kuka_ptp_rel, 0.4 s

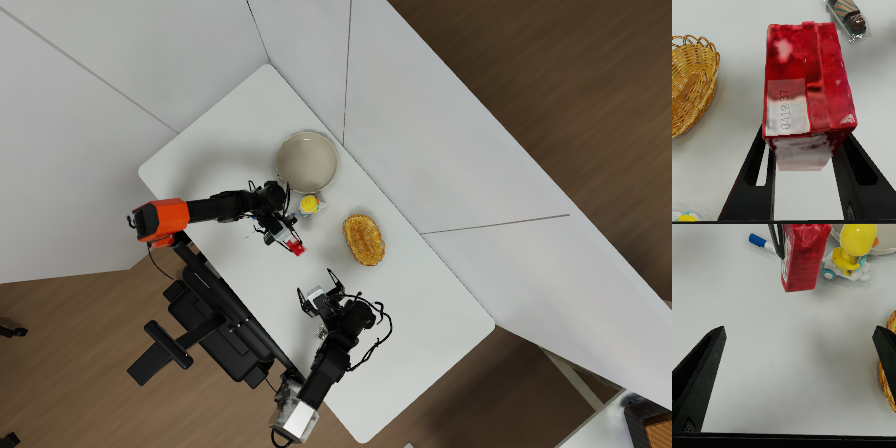R joints 18 105 -97 48 50 -48, 310 -108 224, 11 84 -54, 99 -14 -1, 88. L joints -30 116 -88 16 -54 36, 329 8 176, 0 -90 -43, -100 -1 1, 30. Camera 417 -72 1130, 4 5 -100, 76 -65 0

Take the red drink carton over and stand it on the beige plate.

R: PTP_REL {A1 -0.04, A2 -0.19, A3 0.26, A4 -0.15, A5 -0.04, A6 0.04}
R: GRIP(89.5)
L: PTP_REL {A1 1.03, A2 -0.31, A3 -0.52, A4 0.51, A5 0.21, A6 -0.28}
L: GRIP(19.0)
